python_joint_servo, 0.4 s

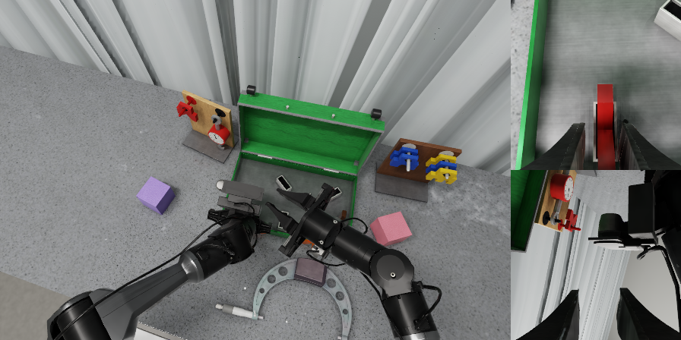R joints 22 100 -88 66 42 92, 388 37 227, 40 86 -31, -91 33 -26, 26. L joints -36 107 -79 31 42 -60, 407 113 47, 58 3 -82, 5 -100 0, 26. Camera 156 12 807, 43 13 -89, 29 -96 0
right.servo_j([0.391, 1.737, -1.533, 1.148, 0.731, 1.613])
right.gripper.move(0.026)
left.servo_j([-0.634, 1.875, -1.383, 0.537, 0.739, -1.039])
left.gripper.move(0.026)

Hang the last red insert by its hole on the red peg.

right.servo_j([0.390, 1.704, -1.508, 1.130, 0.734, 1.517])
left.servo_j([-0.632, 1.877, -1.389, 0.523, 0.747, -1.027])
left.gripper.move(0.000)
